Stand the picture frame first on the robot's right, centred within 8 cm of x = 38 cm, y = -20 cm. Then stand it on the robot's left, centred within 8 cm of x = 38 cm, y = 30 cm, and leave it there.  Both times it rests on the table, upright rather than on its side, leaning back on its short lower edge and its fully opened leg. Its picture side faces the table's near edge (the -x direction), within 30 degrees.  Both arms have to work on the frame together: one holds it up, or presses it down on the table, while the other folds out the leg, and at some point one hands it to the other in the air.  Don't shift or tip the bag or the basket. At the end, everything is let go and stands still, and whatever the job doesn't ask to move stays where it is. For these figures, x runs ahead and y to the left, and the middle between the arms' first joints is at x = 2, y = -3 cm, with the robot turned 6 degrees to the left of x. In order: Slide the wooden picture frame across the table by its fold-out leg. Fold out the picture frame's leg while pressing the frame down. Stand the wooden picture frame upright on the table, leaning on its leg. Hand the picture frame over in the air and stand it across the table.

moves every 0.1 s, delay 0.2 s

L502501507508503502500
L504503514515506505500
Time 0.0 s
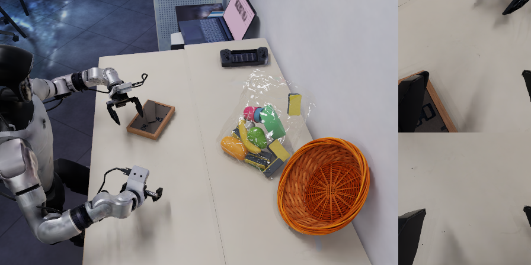C548 R460735408528557577594502465083e404709358 L441720465546543422419483443083e376704495

L505505520521507507500
L504509522522507509500
L504510523522507509494
L504510523522507509494
L504510524522507508494
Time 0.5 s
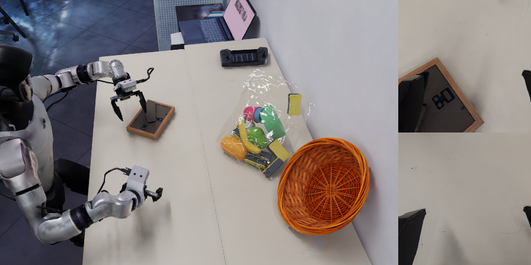C548 R460735408528557577594502465083e404709358 L444721472534565432414492449081e383696498

L504510524523507508500e517476501
L504510525523507508500e517476499
L503511525523506509500
L503513524523506509495
L504512524523507508495
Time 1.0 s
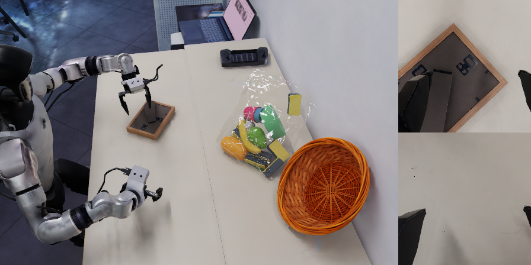C548 R460735408528557577594502465083e404709358 L446723481520587454409499459076e391688497

L504511525523507508495
L505510526523507508500e517486491
L505510526523507507500e517486490
L504511526523507508500
L504512523522507507495
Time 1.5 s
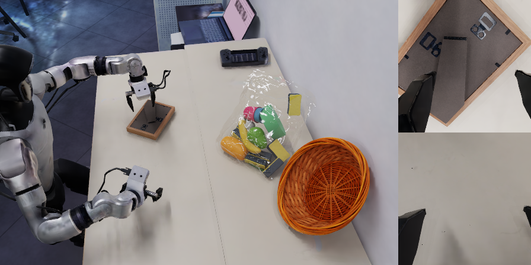C548 R460735408528557577594502465083e404709358 L448727490506598484405500470070e399684493

L505508522520505506495
L504505520517504504500
L503501514511502502500
L503499512509502501500
L504499510508502501500e506492494
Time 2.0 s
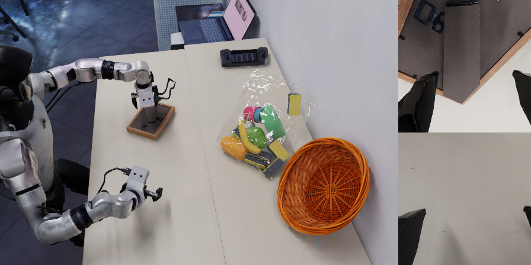C548 R460735408528557577594502465083e404709358 L449733496496600508402498480065e405682489

L505500511509502501500e508492493
L503501511509502502500
L503503511509502502500
L504499509508501501500
L504497508506500500500
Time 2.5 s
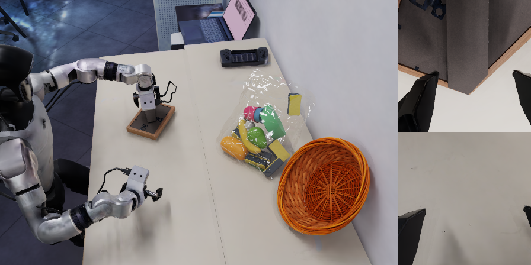C548 R460735408528557577594502465083e404709358 L450735499494598518401497484065e407681487

L503495506503500499500
L503495505
L503494504
L502494504
L501496504
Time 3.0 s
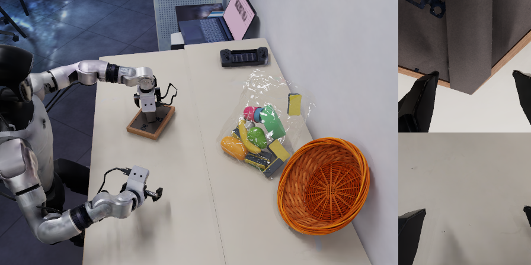C548 R460735408528557577594502465083e404709358 L451735500493597522401496486065e408681485

L500498503
hold
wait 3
L501502499501499500500
L502505499
L503508498
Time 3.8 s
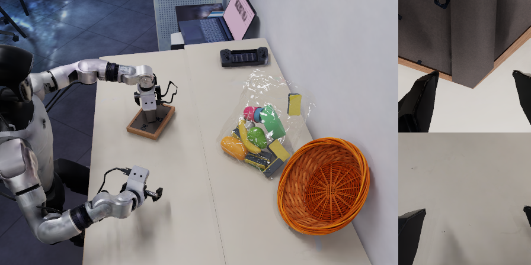C548 R460735408528557577594502465083e404709358 L451734501494597523401498484065e408681485

L501509499
L499511500
L498511500
L499510500
L499510500
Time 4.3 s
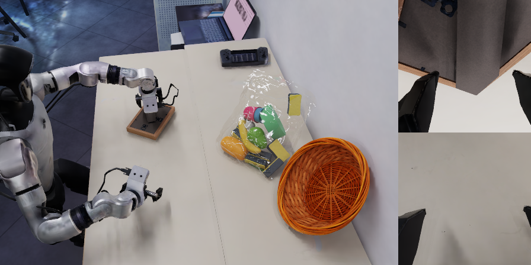C548 R460735408528557577594502465083e404709358 L452737500495597524401499484065e409682484

L498510500
L498510500
L498510500
L498511500
L498511500
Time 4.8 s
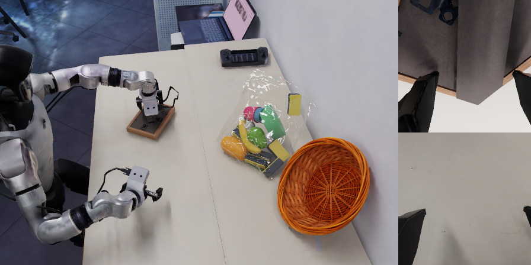C548 R460735408528557577594502465083e404709358 L452740500495597524401499484065e409684483

L498508500500500501460
L500500500500500500460
L500500500500500500460
L499501500500500500460
L499501500500499500460
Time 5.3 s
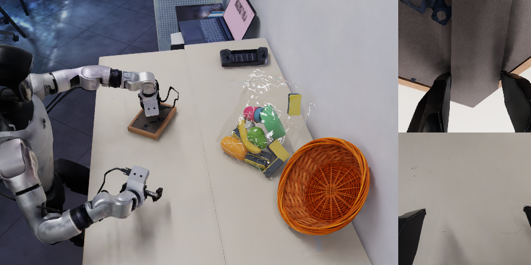C548 R460735408528557577594502465083e404709358 L452740501495597524401499483041e410685482

L499501499500500500460
hold
L499502500
hold
hold
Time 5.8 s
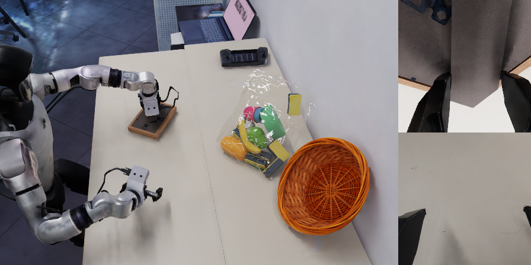C548 R460735408528557577594502465083e404709358 L452740501495597524402499482041e409684482

L500502499
hold
hold
hold
hold
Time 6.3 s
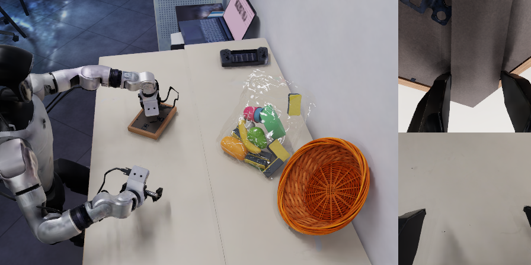C548 R460735408528557577594502465083e404709358 L452740501495597524401499483041e409685482

L500500490500501501490
L501500480500503501490
L501500467500505500490
L503499459499507500490
L502499464499506500490
L503499464499506500490
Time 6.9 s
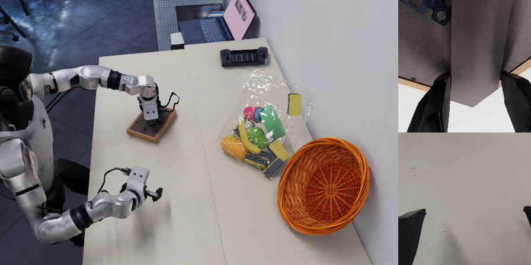C548 R460735408528557577594502465083e404709358 L453740493495597526401499487041e410684482

L503499460499507500490
L503499460499507500490
L502499458499507500490
L502499458499507500490e510494482
L502499460499506500490e510492481
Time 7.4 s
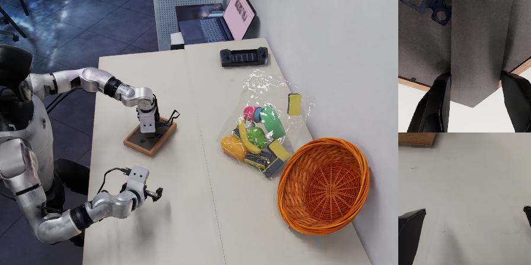C548 R460735408528557577594502465083e404709358 L453740478497597526400499495041e412684478

L501500460499506500490
L501500461500505500490
L502499468499505500490
L502499471499504500490
L501500472499504501490
